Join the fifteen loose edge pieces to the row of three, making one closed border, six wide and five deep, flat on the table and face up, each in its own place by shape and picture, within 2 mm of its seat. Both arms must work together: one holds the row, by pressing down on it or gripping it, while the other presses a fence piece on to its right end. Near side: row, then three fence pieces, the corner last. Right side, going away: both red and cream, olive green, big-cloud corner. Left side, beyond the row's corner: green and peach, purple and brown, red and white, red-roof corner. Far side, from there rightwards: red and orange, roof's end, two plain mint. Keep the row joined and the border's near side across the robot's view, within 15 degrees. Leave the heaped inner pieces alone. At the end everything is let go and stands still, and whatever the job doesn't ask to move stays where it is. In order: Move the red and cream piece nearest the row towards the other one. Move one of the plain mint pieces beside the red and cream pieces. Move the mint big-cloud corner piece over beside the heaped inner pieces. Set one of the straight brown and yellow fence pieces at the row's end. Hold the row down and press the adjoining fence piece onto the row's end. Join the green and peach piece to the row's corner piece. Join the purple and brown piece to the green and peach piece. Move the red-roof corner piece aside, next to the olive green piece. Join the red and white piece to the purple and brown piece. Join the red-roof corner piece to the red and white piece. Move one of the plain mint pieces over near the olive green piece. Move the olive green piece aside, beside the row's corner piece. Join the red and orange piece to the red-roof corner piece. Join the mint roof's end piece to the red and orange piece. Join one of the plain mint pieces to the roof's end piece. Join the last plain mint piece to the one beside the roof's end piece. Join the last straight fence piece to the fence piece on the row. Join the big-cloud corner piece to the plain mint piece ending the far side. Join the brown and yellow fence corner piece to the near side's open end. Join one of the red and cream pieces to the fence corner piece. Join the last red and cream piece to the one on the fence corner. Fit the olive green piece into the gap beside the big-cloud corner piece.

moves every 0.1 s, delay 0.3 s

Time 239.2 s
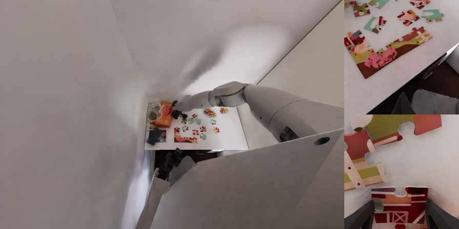C564 R508745364500600502442502418052e576614326 L509713277548562562578501438000e462641144 E462565

R511478503
R506482505
R502490508
R498494508
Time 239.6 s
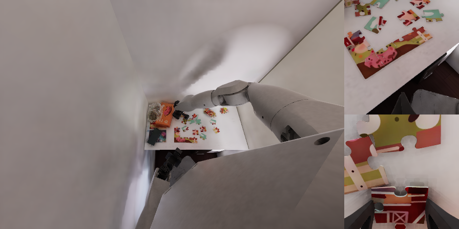C564 R513743361501600500443501418052e580613327 L509713277548562562578501438000e462641144 E462565

R494494504
R495494505
R495494505
R496495504
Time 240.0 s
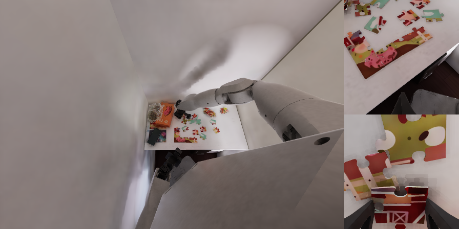C564 R516742363502600501442502418052e583611328 L509713277548562562578501438000e462641144 E462565

R498497502
hold
hold
hold
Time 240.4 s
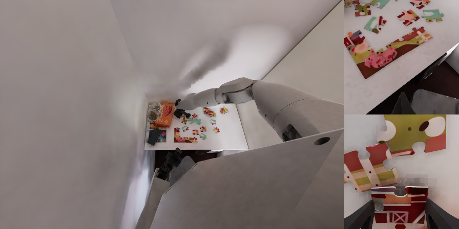C564 R514741364501600501442502419052e583611328 L509713277548562562578501438000e462641144 E462565

R500492493500508500500
R500485487500517500500
R499486474499519501500
R508495464499517499500
R510502470499510499500e514499497
R506504468499511500500e510500497
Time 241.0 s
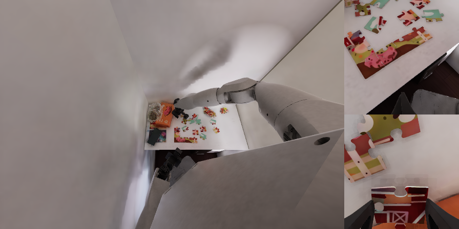C564 R510734361500600502427501431052e587611327 L509713277548562562578501438000e462641144 E462565

R502499472501517500500
R495495471500519502500
R501500468499519500500
R506508470499519499500
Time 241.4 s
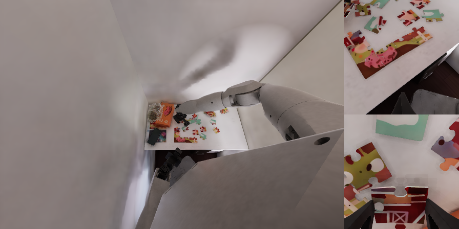C564 R513735347502600501415502448052e593613324 L509713277548562562578501438000e462641144 E462565

R506512473499516499500
R504509481500511499500
R498508494500510500500
R494508503500511501500
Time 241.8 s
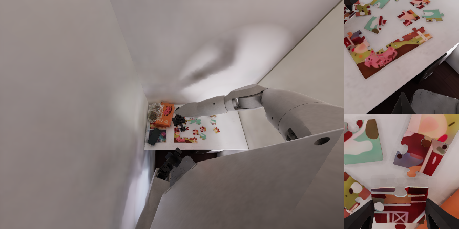C564 R513736337501600501404502472052e595616320 L509713277548562562578501438000e462641144 E462565

R493507508501510501500
R497507505500508500500
R498506503500509500500
R498507501500510500500
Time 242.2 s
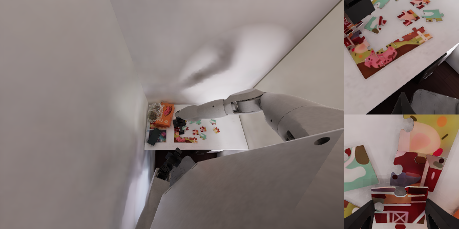C564 R511739337501600501401501486052e595619318 L509713277548562562578501438000e462641144 E462565

R499507501500510499500
R499507502500510499500
R499504501500506500500
hold
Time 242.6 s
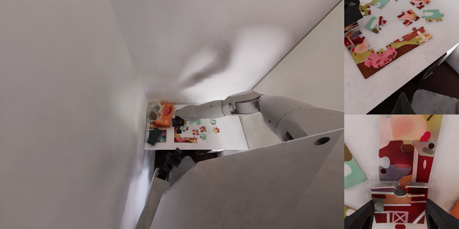C564 R510741338501600501400501499052e593621316 L509713277548562562578501438000e462641144 E462565

hold
hold
hold
hold
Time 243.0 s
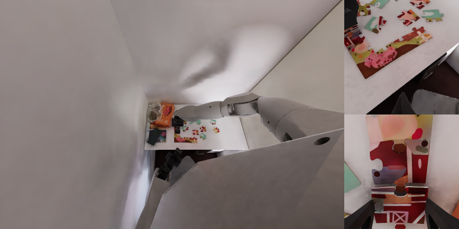C564 R509742338501600501400501504052e591622315 L509713277548562562578501438000e462641144 E462565

R501503501
R499505503
R498506502
R497502500
R497500499
hold
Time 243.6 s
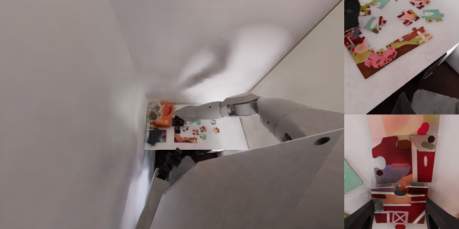C564 R510744339501600501400501506052e591623315 L509713277548562562578501438000e462641144 E462565

hold
hold
hold
hold
R499499500
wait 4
R500499500500500500514
R500499500500500500506
hold
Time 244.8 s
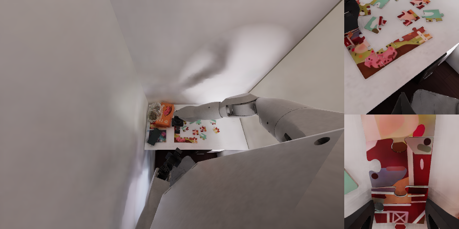C564 R509745339501600501400501505052e590623315 L509713277548562562578501438000e462641144 E462565

hold
hold
hold
R500493500500500500510
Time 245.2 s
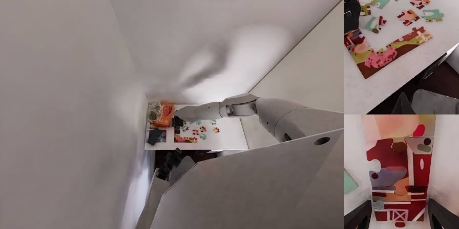C564 R509745339501600501400501505058e590623315 L509713277548562562578501438000e462641144 E462565

R500487499500500500510
R512478499500492500506
R526473503500485500500
R537481508501484499500
R538492509502487499500
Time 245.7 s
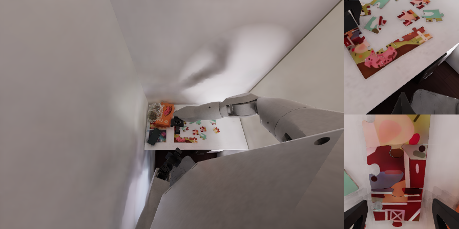C564 R508741336500600499400500501067e593621316 L509713277548562562578501438000e462641144 E462565

R529498504501490499500
R517504498500489499500
R508508495500489500500
R506509494499491500500
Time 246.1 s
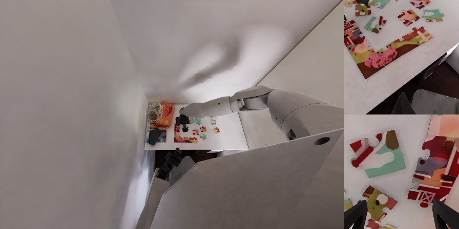C564 R523736340501600501402502481067e602614319 L509713277548562562578501438000e462641144 E462565

R505506498500493500500
R502505500501494500500
R500505498500493500500
R500505497500493500500
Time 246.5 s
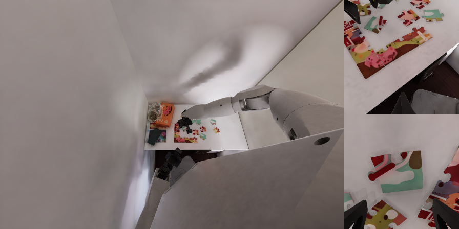C564 R526740337501600501405501468067e604613319 L509713277548562562578501438000e462641144 E462565

R499505497500493500500
R499505497500493500500
R499502499500496500500
hold
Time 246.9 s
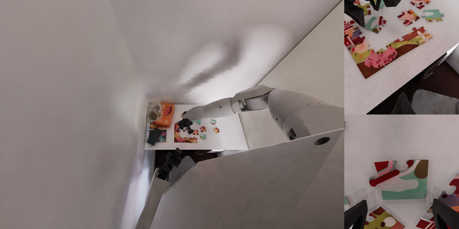C564 R526742336501600501409501458067e603614319 L509713277548562562578501438000e462641144 E462565

R499499502
hold
hold
hold
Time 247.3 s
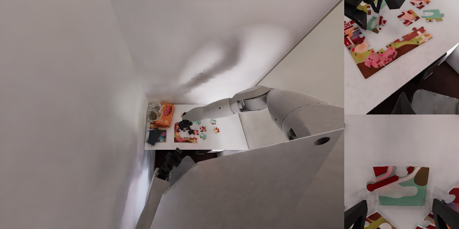C564 R526743335501600500411501455067e602614319 L509713277548562562578501438000e462641144 E462565

hold
R500502499500500500495
R500505498500500500495
R500506497
R501507496
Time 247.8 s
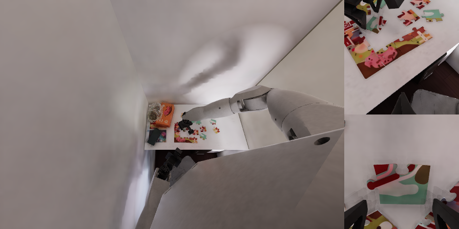C564 R526743336501600501411501455065e602614319 L509713277548562562578501438000e462641144 E462565

R501505497
R501503498
R501501498
hold
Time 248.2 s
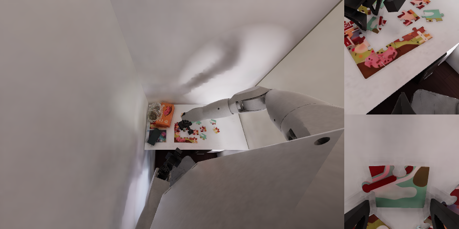C564 R525745335501600501411501455062e601615319 L509713277548562562578501438000e462641144 E462565

hold
R502501499
R502501499
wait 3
R501500499500500500495
R501500499500500500495
R501501499500500500492
R500500498500500500492
R499500498500500500492
